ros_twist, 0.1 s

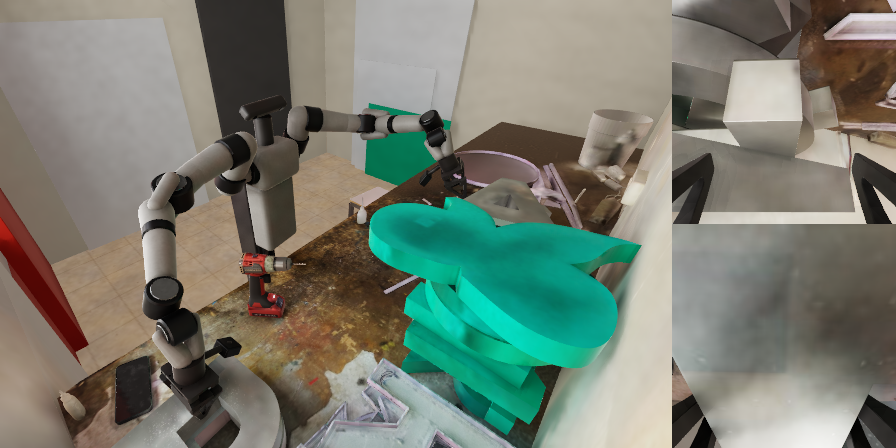R 352 -631 120, -3 -18 -98, 100 -6 -2, 70. L 595 281 285, 53 20 -82, -35 94 0, 89. Camera 793 -752 804, -47 68 -56, 83 56 0

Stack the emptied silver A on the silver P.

right_twist: {linear: {x: 0.010, y: -0.012, z: -0.031}, angular: {x: 0.03, y: 0.01, z: -0.11}}
right_gripper: {position: 0.029}
left_twist: {linear: {x: 0.000, y: 0.000, z: 0.000}, angular: {x: 0.00, y: 0.00, z: 0.00}}
left_gripper: {position: 0.090}
